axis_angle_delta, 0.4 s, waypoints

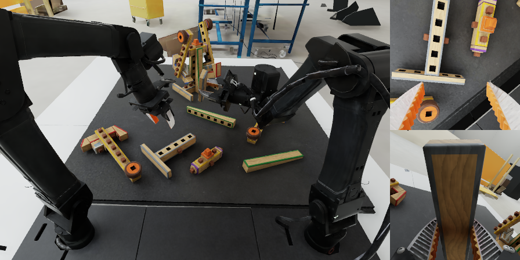R 390 -23 225, 44 90 -2, 78 -37 50, 31. L 263 108 188, 8 -33 -94, -59 -77 23, 63. Camera -218 11 557, 77 0 -64, 1 -100 1

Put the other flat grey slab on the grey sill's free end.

right rotation: 0.29 -0.96 -0.01 0.1; gripper: 2.0
left position: 1.4 1.1 -7.0; rotation: 0.61 -0.54 -0.58 13.3; gripper: 6.3
